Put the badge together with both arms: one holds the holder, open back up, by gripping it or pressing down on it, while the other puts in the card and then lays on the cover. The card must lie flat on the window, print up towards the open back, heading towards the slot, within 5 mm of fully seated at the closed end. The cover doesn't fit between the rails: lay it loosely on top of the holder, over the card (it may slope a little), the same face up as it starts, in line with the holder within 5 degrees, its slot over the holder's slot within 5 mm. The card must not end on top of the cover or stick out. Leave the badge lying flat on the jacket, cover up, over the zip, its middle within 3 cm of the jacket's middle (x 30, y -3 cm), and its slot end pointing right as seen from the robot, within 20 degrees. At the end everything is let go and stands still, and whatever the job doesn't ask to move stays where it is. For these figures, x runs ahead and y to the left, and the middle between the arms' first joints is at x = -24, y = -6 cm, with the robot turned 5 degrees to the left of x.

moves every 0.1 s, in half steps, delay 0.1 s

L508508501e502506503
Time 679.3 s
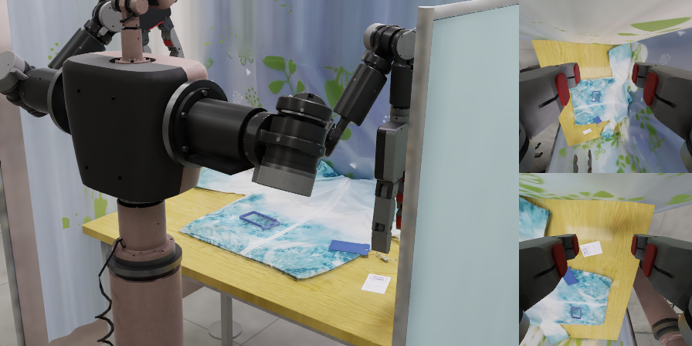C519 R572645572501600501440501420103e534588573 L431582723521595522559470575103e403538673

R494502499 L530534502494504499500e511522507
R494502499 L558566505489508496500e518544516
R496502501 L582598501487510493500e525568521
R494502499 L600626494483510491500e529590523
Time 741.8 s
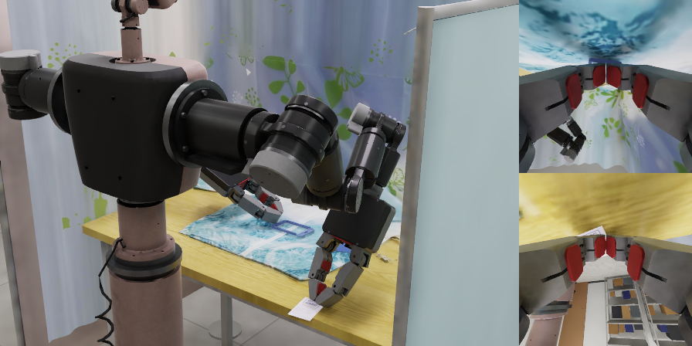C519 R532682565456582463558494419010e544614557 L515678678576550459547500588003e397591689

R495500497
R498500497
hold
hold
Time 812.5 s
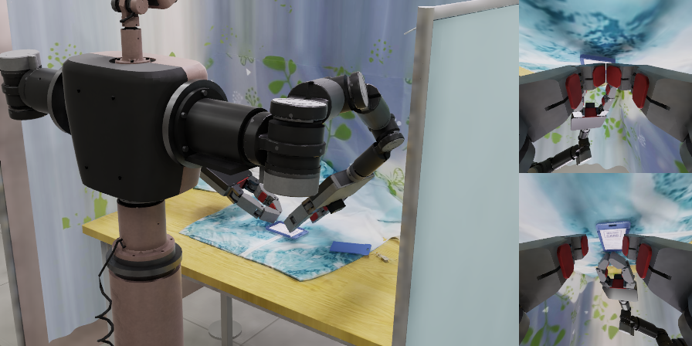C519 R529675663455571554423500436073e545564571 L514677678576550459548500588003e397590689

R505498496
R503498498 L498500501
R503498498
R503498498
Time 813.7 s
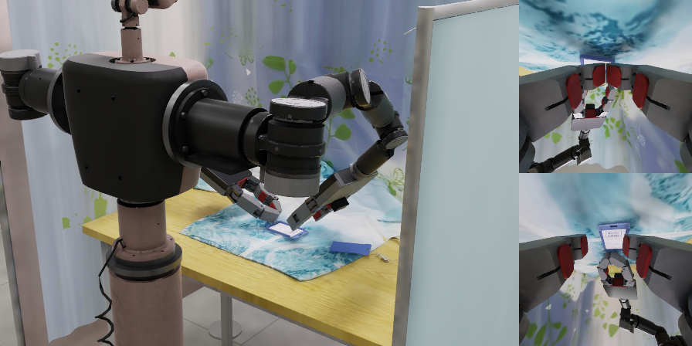C519 R531673662455571554423500436073e546563570 L514677678576550459548500588003e397590689

hold
hold
hold
hold
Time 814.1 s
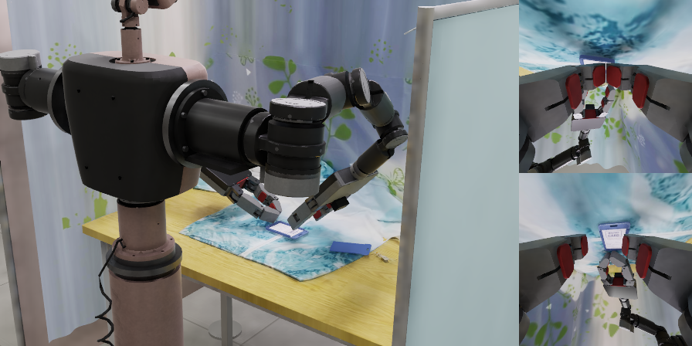C519 R531672662455571555423500436071e546562570 L514677678576550459548500588003e396590689

hold
hold
hold
hold
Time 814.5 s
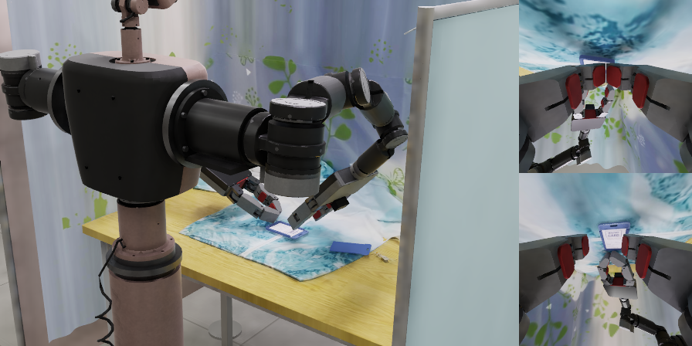C519 R531672662455571555423500436072e546562570 L514677678576550459548500588003e396590689

hold
hold
hold
hold
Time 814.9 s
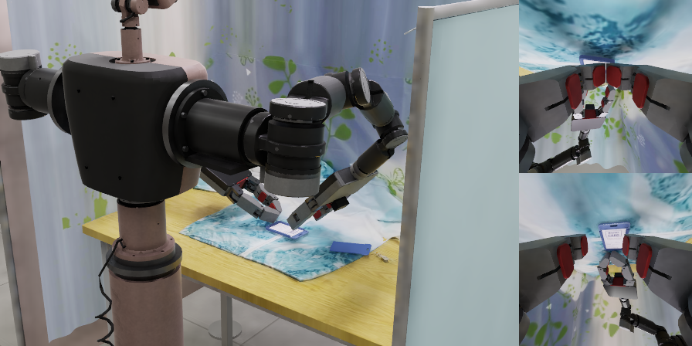C519 R531672662455571555423500436073e546562570 L514677678576550459548500588003e396590689

hold
hold
hold
hold
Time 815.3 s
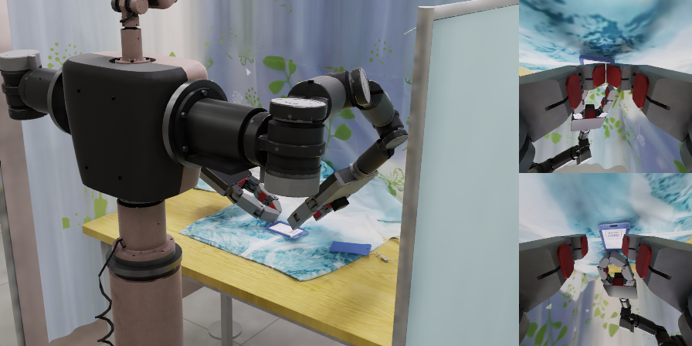C519 R531672662455571555423500436071e546562570 L514677678576550459548500588003e396590689

hold
hold
hold
hold
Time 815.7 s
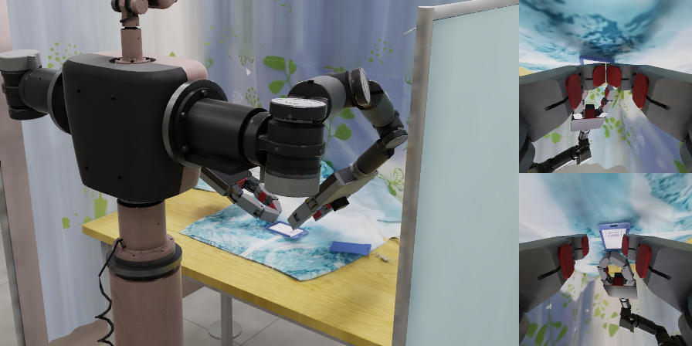C519 R531672662455571555423500436072e546562570 L514677678576550459548500588003e396590689

hold
hold
hold
hold
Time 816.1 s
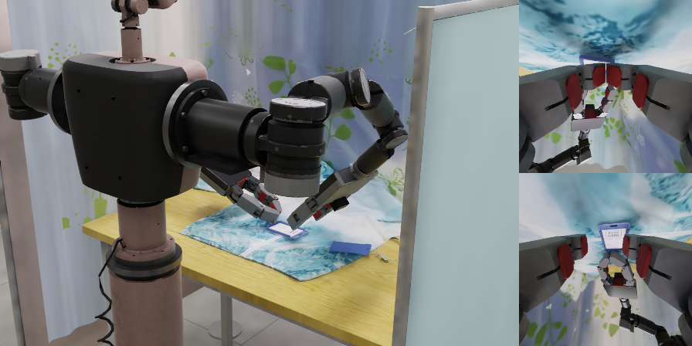C519 R531672662455571555423500436073e546562570 L514677678576550459548500588003e396590689

hold
hold
hold
hold
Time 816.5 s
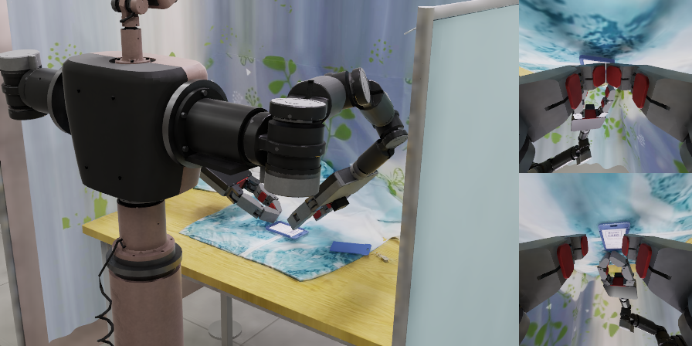C519 R531672662455571555423500436071e546562570 L514677678576550459548500588003e396590689

hold
hold
hold
hold
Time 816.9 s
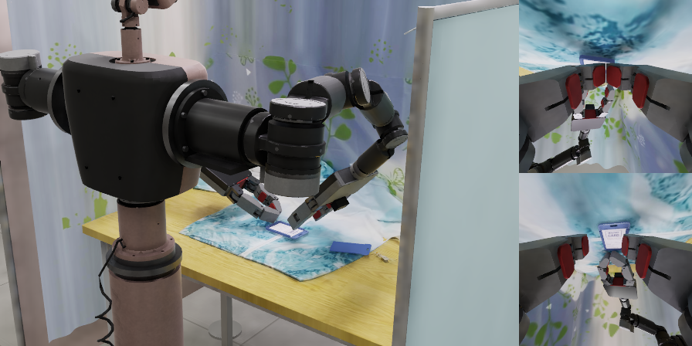C519 R531672662455571555423500436072e546562570 L514677678576550459548500588003e396590689

hold
hold
hold
hold
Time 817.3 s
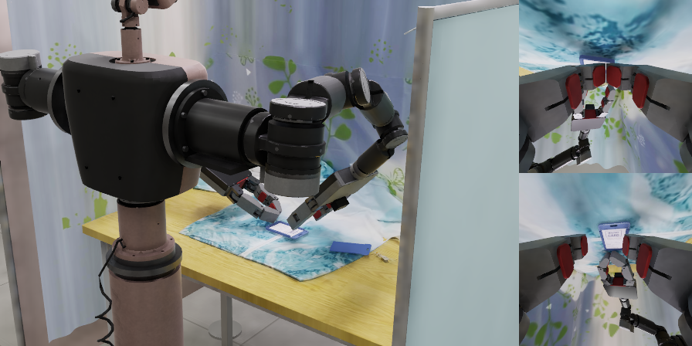C519 R531672662455571555423500436073e546562570 L514677678576550459548500588003e396590689

hold
hold
hold
hold
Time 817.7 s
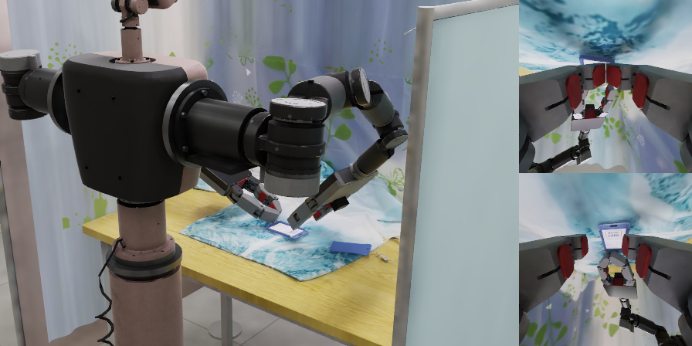C519 R531672662455571555423500436071e546562570 L514677678576550459548500588003e396590689

hold
hold
hold
hold
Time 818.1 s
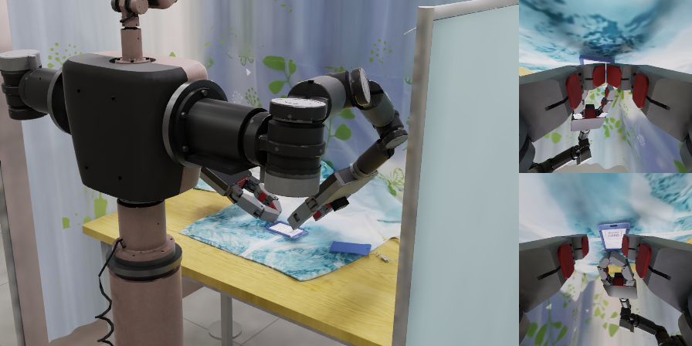C519 R531672662455571555423500436072e546562570 L514677678576550459548500588003e396590689

hold
hold
hold
hold
